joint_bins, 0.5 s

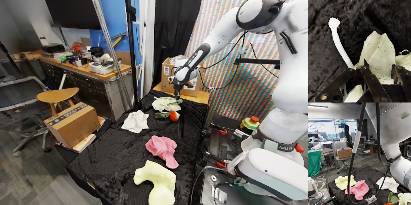R joints -41 36 14 -117 -14 149 -47, 520 -256 81, -3 3 -100, -49 87 4, 35. Camera 283 538 616, 41 -71 -57, -86 -51 2

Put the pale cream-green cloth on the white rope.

129 134 126 131 127 131 129 1
